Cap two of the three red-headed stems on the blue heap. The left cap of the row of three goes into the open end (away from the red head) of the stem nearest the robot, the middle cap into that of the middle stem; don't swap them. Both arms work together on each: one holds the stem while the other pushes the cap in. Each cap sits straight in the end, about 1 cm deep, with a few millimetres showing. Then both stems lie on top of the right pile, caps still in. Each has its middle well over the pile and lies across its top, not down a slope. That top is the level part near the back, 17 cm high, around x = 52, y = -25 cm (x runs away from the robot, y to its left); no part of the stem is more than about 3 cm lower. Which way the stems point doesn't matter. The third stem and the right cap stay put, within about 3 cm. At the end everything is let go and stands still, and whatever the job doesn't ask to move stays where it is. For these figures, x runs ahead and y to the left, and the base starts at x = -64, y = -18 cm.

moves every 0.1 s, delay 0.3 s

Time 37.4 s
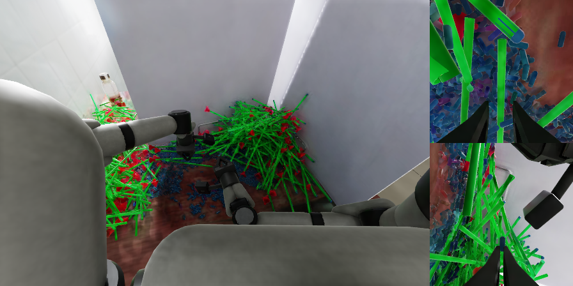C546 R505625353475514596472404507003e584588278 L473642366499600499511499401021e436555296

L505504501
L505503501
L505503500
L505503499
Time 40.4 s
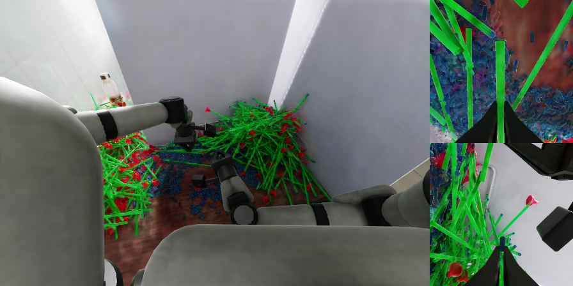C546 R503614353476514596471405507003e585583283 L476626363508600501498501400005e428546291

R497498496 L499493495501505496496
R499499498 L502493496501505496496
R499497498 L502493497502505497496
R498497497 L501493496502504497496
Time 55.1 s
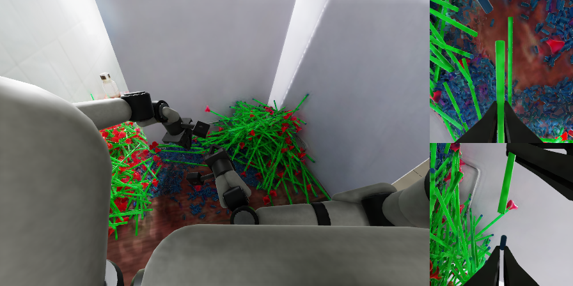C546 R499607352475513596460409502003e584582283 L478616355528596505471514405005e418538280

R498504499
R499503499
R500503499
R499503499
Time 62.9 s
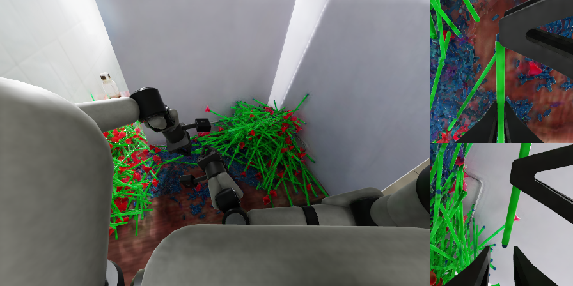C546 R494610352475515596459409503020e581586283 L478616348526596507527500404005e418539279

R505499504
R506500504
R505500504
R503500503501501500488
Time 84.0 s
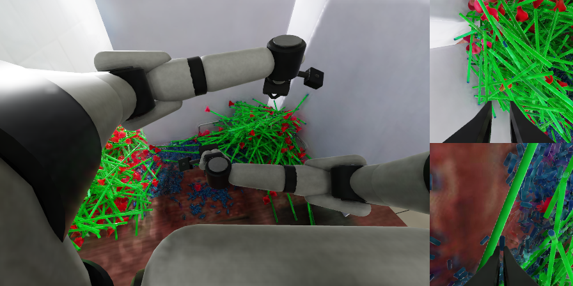C546 R497636356493584555478445581003e572577295 L548575376520587545477549416016e464536310

R511495497517496501498
R511495497517496501498
R510495496517496501498
R508495495516496501498
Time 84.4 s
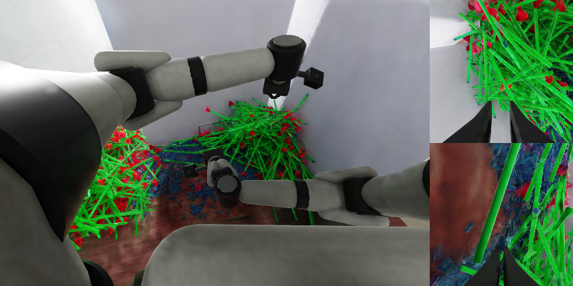C546 R500633356489566574474426562003e578580289 L548575376520587545477549416016e464536310

R508495495516496501498
R509495496517495500498
R509496497517496500498
R510496498516496501498
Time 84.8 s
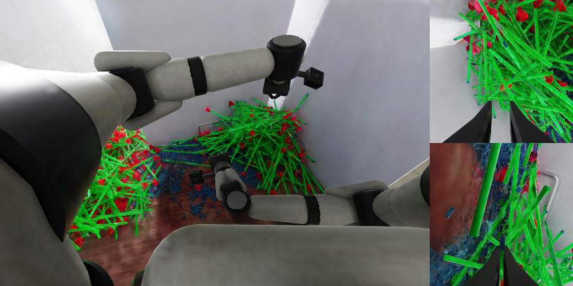C546 R504629355484545588473412540003e582584283 L548575376520587545477549416016e464536310

R510498499514497500498
R512497501513498500498
R507498500509498500498
R506500500506499499498
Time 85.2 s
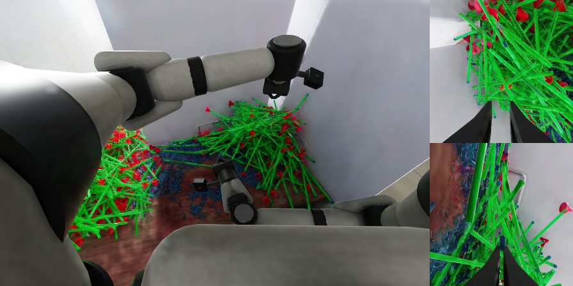C546 R505626353477523595472405516003e585587278 L548575376520587545477549416016e464536310

R504501501
R503501502
R502501502
R502501502e501503496
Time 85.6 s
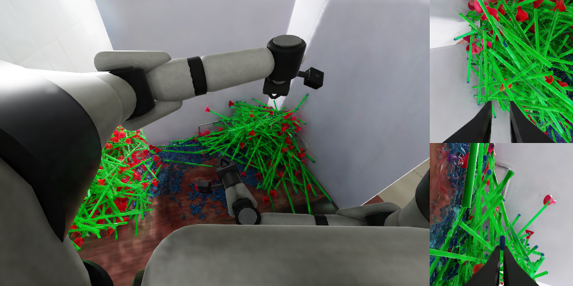C546 R507625353475513596472404506003e586588276 L548575376520587545477549416016e464536310

R502501502
R503502500
hold
hold
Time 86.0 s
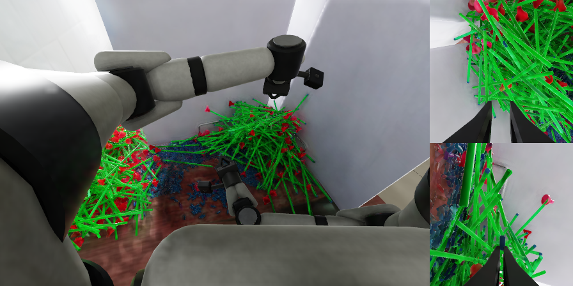C546 R507625354475512596472404505003e586589275 L548575376520587545477549416016e464536310

hold
hold
hold
hold
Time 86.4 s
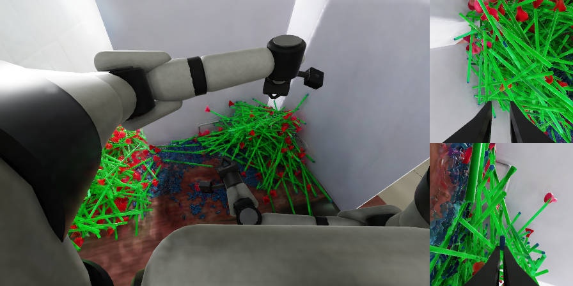C546 R508625354475513596471404506003e586589275 L548575376520587545477549416016e464536310

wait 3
L485511505497498502500e493502499
L445542516489494505500e475509495
L392579522479489508500e454517487
L411564516483489506500e463515489
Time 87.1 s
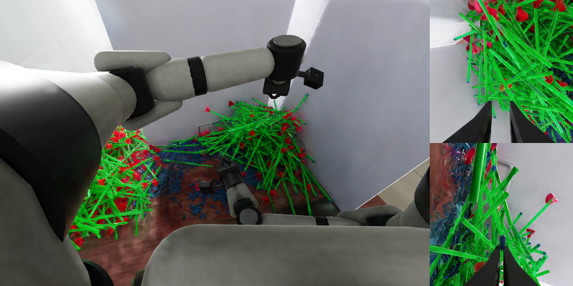C546 R508626353475513596471404506003e586589275 L547575376520587545477549416016e461537309

L394571503481488507500e459515484
L386576484476491505500e456514478
L406559488482490504500e466511482
L409554480484488505500e470510481
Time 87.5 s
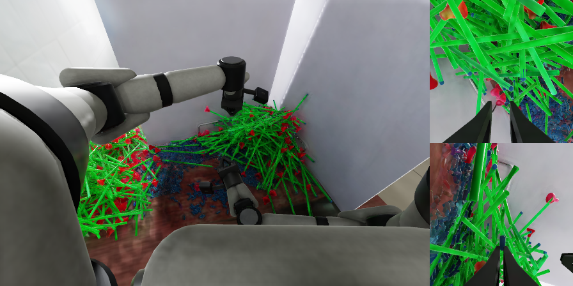C546 R508626353475514596471404506003e586589275 L512600381507597525484526405016e449541305

L449533479489496501500e481506487
L467519488494497500500e488503492
L485509495497498500500
L503502499
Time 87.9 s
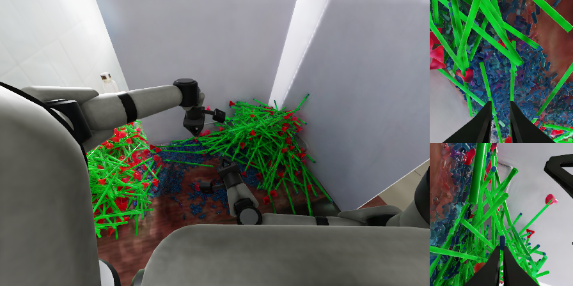C546 R508626353476513596471404506003e586589275 L478621375500600502494502400016e438544299

L506501499
L504501499
L503501499
L503500500
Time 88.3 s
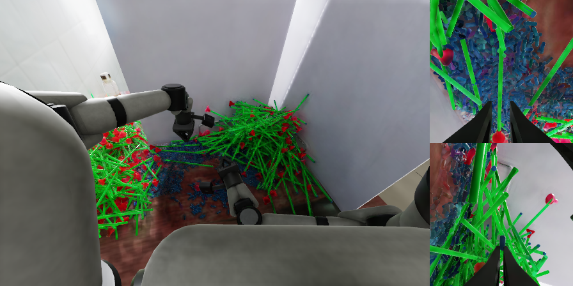C546 R508626353475513596471404506003e586589275 L473624374499600500497499400016e436544298

hold
hold
hold
hold
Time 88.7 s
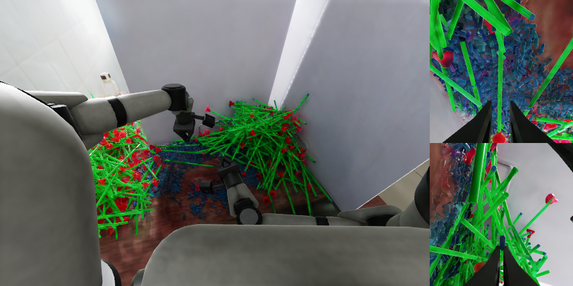C546 R508626353475513596471404506003e586589275 L474624373500600499497499400016e436544298

L501506500500500500506
L503512500500501500506
L503516500
L503518500
L502517501
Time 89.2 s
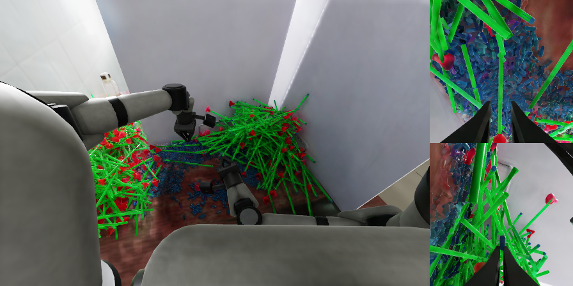C546 R508626353475513596471404506003e586589275 L475625373501600498496498400020e436545298

L503516502
L502515502
L501514501
L501511501
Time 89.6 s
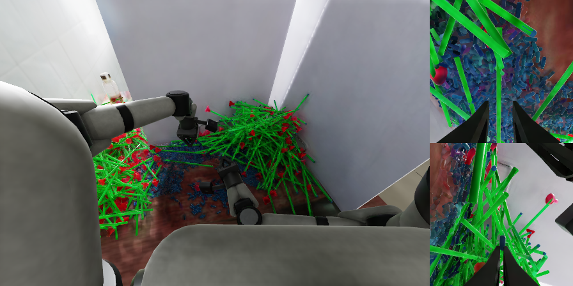C546 R508626353475513596471404506003e586589275 L476631373501600498496498400021e438548299

L501510502
L500510502
L500510502
L500509502
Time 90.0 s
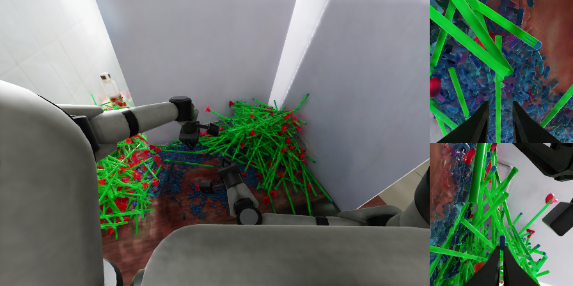C546 R508626353475513596471404506003e586589275 L477635373501600498496498400021e440551299

L500508502
L500507502
L500506502
L499506502
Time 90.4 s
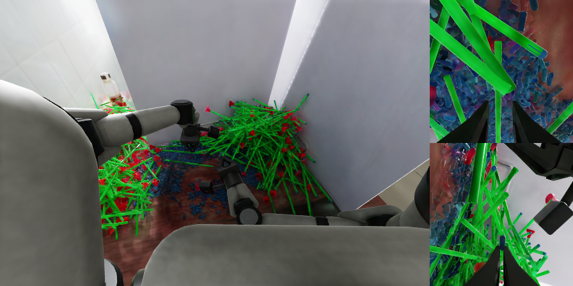C546 R508626353475513596471404506003e586589275 L478638373501600498496498400021e441553300

L499506503
L499506502
L500506502
L500505502
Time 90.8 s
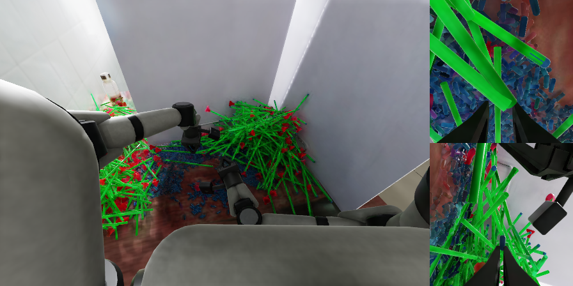C546 R508626353475513596471404506003e586589275 L478640373501600498496498400021e441554300

L499505502
L498506503
L498506503
L498506502
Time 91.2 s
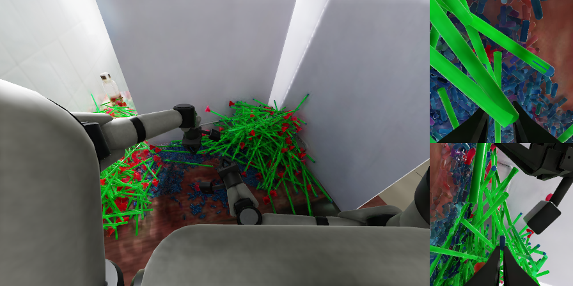C546 R508626353475513596471404506003e586589275 L479641373501600498496498400021e442555300

L499505502
L498504502
L498502502
L498501502
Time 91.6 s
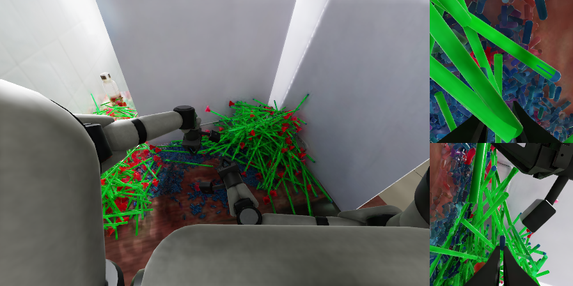C546 R508626353475513596471404506003e586589275 L479643373501600498496498400021e443556300

L498501502
L498501501
hold
hold
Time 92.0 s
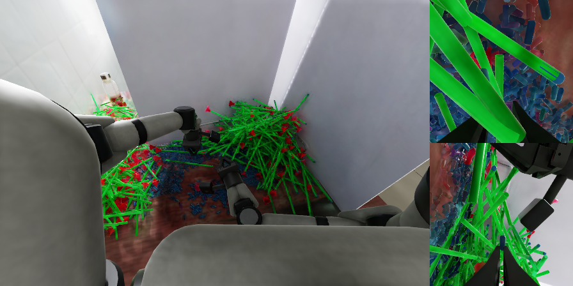C546 R508626353475513596471404506003e586589275 L479643373500600499496499400021e443556300

hold
L499501501501501501479
L499501501501501501479
L500501498499500500491
L500501498
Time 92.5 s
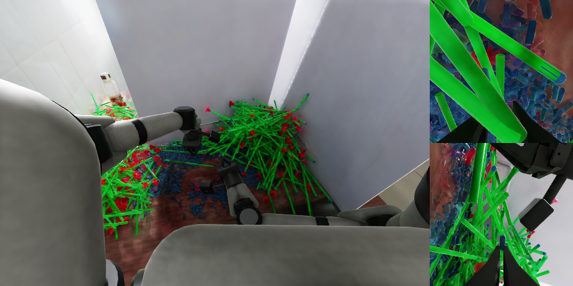C546 R508626353475513596471404506003e586589275 L478643374500600500495500400009e443556300

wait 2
R498496499 L500496499
R495491499 L500492499
R492483498 L500482499
R489477496 L500473499
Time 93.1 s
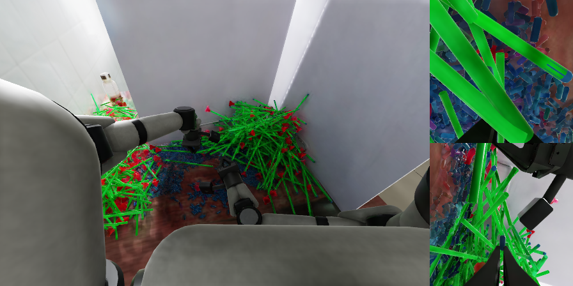C546 R508626354476514596471405506003e586589275 L478643374500600500495500400005e442555300

R487474496 L500462500502501499496
R488474497 L500459497502502498496
R488475497 L498464488502505495496
R488476496 L498470483503507493496
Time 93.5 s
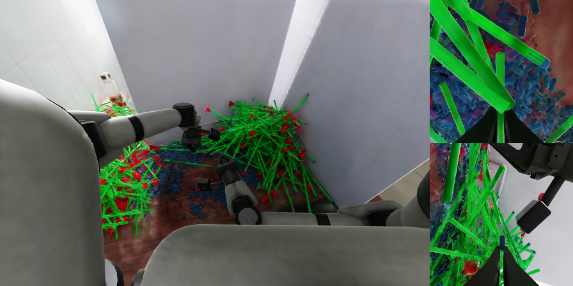C546 R506619353477514596471405507003e586586278 L479635373501600500494500400005e439552299

R491482497 L497479484503507493496
R494489498 L497485489503505495496
R496495498 L499488491503504495496
R496496497 L502489492503504495496
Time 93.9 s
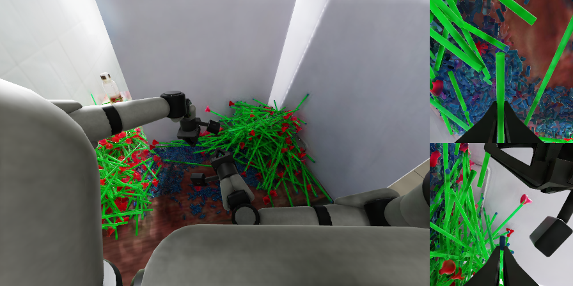C546 R502610352476514596471404506003e586583281 L479625366509600501486502401005e431545294

R496495498e499503498 L500490494502504496496
R496495498e499503497 L501492493502503496496
R496498497 L502493494502502496496
R498499499 L502494494501503497496
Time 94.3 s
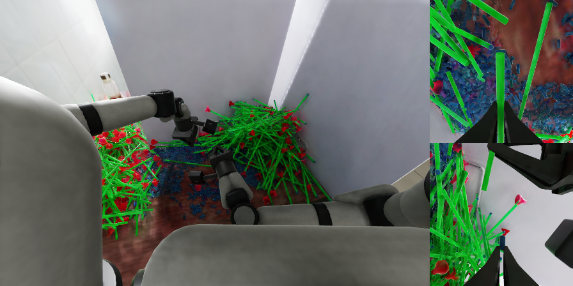C546 R501608352476513596471405505003e585582282 L479621363515599503480506402005e426542289

R498499500 L501494495501503497496
R497500499 L502493496502502497496
R497500500 L502494496502502497496
R497499500 L502494496501502498496
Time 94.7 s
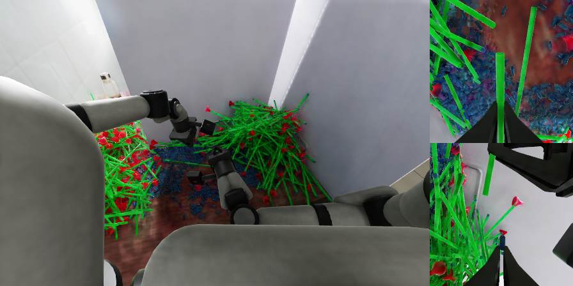C546 R501608351476514596471405506003e585583282 L479619361519598504477508403005e423540286

R497499500 L502494496501502498496
R497500500e498506496 L502494497502502497496
R497500500e498506495 L502494497502502497496
R498502500 L501495497
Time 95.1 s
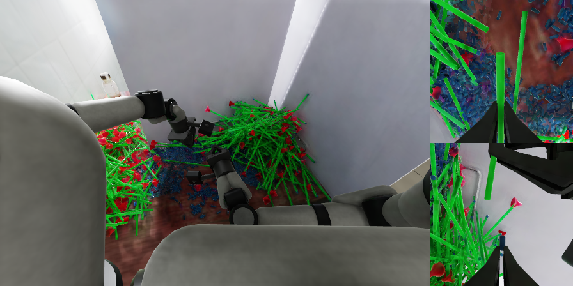C546 R500608351475514596471404506003e585583282 L479618359522598504475510404005e422539284

R498502499 L503494497501502498496
R497500500 L503494496501502497496
R495500501 L502494496502502497496
R495501501 L501495497502502498496
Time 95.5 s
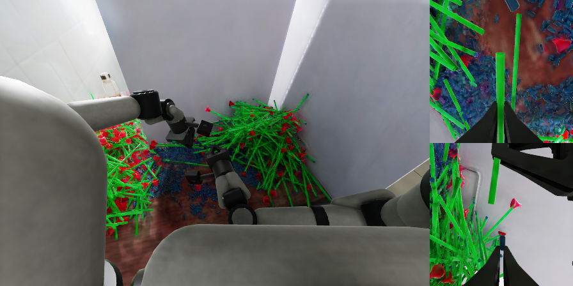C546 R499608352475513596471404506003e584585281 L479617357524597504473511404005e420538283

R496502501 L502495496501502498496
R497501501 L503496497
R498501501 L502496499
L503497500
